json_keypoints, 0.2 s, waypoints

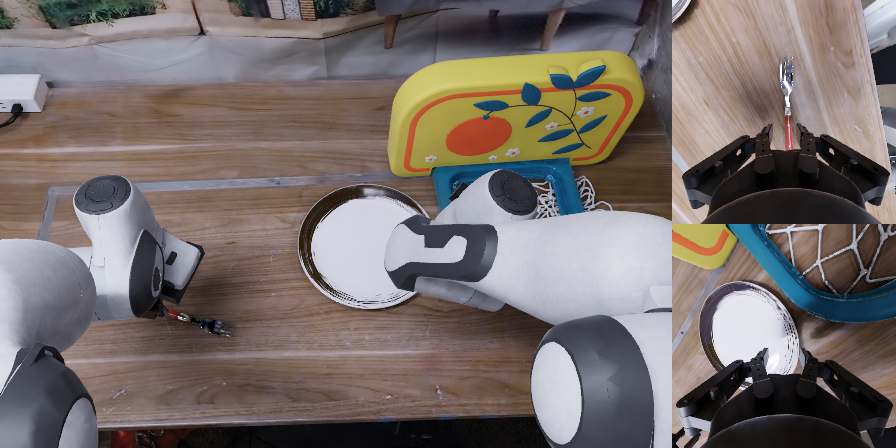R 551 -212 62, 17 21 -96, -61 -74 -27, 50. L 506 233 63, -1 -1 -100, -93 38 0, 38. Camera 86 -37 1042, 49 -2 -87, -4 -100 0
{"right": {"points": [530.9, -237.3, 178.0, 572.8, -186.2, 71.8, 529.7, -238.3, 52.9]}, "left": {"points": [506.6, 233.6, 182.6, 478.9, 243.8, 62.8, 532.6, 221.9, 62.5]}}

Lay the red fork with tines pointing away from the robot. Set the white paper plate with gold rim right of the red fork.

{"right": {"points": [521.2, -236.4, 169.3, 562.9, -186.6, 62.5, 519.6, -238.6, 44.3]}, "left": {"points": [498.0, 236.7, 169.6, 471.0, 248.1, 49.7, 524.5, 225.3, 49.6]}}
